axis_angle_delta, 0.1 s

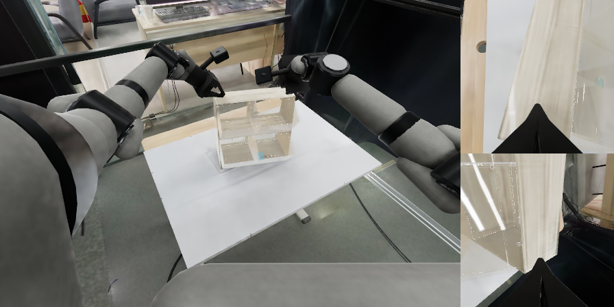R 692 -106 299, 63 10 -77, 76 13 64, 0. L 705 87 263, 27 -66 -70, -93 -37 0, 0. Base. Camera 63 60 656, 69 0 -72, 0 -100 0

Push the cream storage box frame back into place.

right position: 2.8 -0.4 -0.5; rotation: -0.07 0.99 0.11 2.4
left position: 0.0 0.0 -0.6; rotation: 0.13 0.10 0.99 0.6
base: 0.0 0.0 0.0
